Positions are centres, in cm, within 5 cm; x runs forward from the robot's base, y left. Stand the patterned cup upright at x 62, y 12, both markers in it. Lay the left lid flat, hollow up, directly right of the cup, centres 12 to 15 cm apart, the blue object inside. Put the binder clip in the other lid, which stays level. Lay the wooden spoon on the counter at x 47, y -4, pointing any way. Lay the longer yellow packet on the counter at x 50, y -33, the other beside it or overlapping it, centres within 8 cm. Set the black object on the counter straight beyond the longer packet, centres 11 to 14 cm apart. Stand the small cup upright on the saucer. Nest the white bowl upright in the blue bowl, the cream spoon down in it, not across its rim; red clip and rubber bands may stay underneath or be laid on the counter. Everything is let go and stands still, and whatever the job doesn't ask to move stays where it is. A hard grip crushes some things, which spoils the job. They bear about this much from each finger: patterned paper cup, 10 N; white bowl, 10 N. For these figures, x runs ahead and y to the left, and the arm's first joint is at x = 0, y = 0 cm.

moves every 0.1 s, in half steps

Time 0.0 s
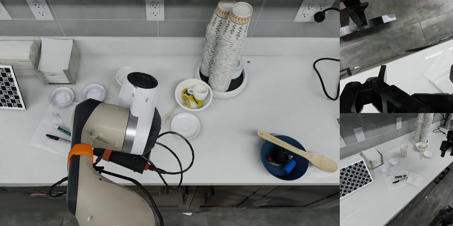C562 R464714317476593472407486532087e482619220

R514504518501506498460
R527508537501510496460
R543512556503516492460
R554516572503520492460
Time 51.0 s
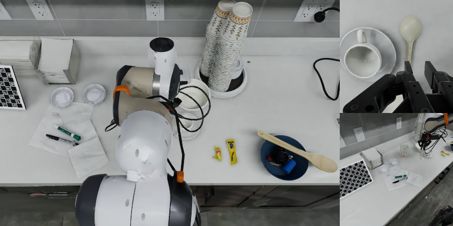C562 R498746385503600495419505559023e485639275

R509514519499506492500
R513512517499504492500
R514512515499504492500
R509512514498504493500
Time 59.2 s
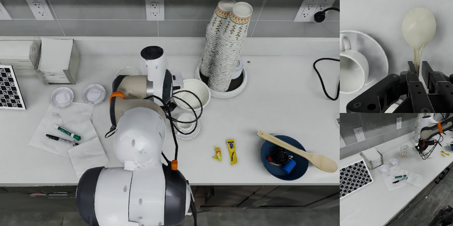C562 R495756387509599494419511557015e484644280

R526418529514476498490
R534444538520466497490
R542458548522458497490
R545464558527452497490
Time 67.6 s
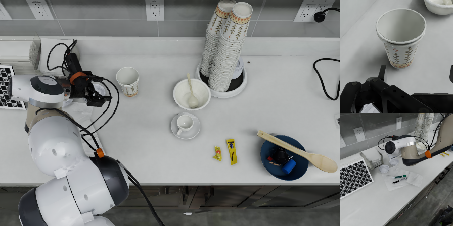C562 R443739402570560539545505411087e453653282

R486498522500492483500
R487498521502492484500
R487496521502492484500
R487496521503494485500
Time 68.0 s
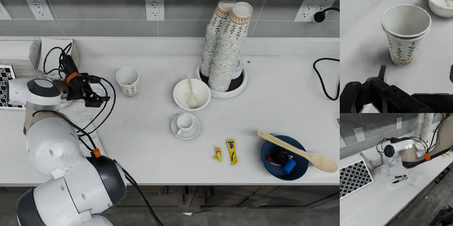C562 R440741402571558541549501413087e452654282

R493494520505496486500
R497492520505498489500
R502492521507500490500
R503490522506502492500
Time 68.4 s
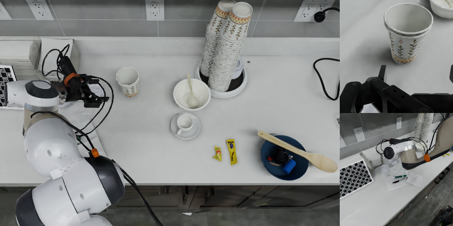C562 R439741402571556541551499414087e451655282

R503490522506502492500
R502490521506502492500
R500494517506500495500
R499498512
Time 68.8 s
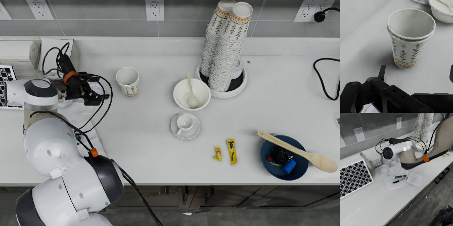C562 R440740404573554542551499414087e450656283

R498500506
hold
hold
hold
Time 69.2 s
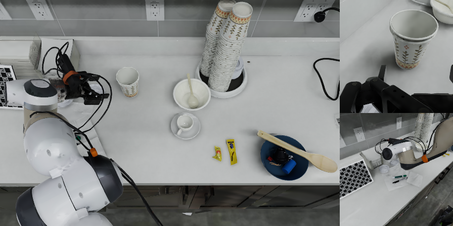C562 R439740405573553543551499414087e449657283

hold
R502500497
R502500497
R502500497
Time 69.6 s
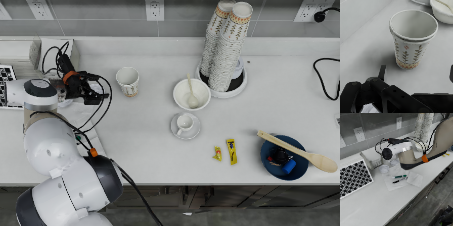C562 R439740405573553543550500414087e449657283

R502500497
R502500497
R502500497
R502500497
R502500497
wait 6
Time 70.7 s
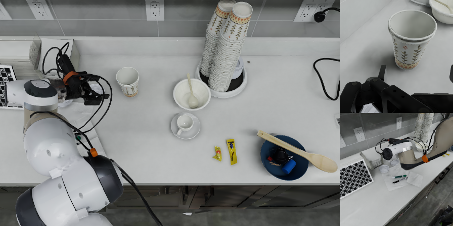C562 R440740405573553543550500414087e449657283

hold
hold
hold
hold
R515518511
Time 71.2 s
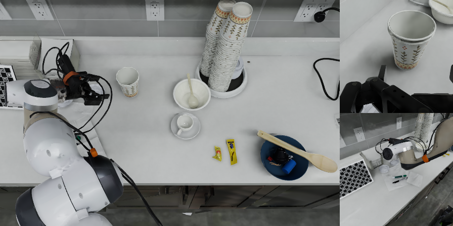C562 R440740404574553543550500414087e450657283

R532532521
R548548530
R556562539
R560566544
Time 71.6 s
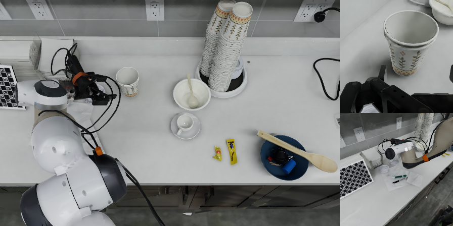C562 R447744407574553542550500413087e452658285

R557562544
R537546537
R531532535
R524520535
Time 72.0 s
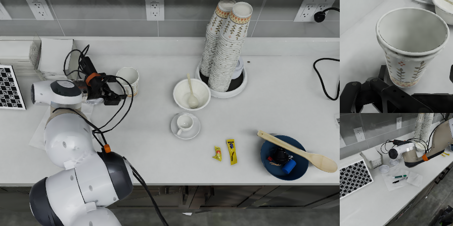C562 R456750410574553542550499413087e454660288

R523512537
R515510533
R514510532
R511512533
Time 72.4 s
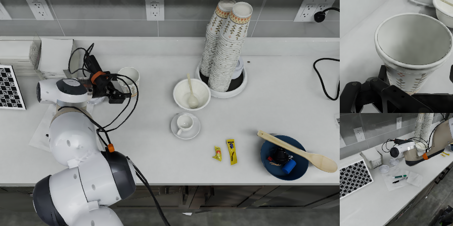C562 R460750412574553542549500413087e456660288

R509512531
R505512531
R505512531
R505510531
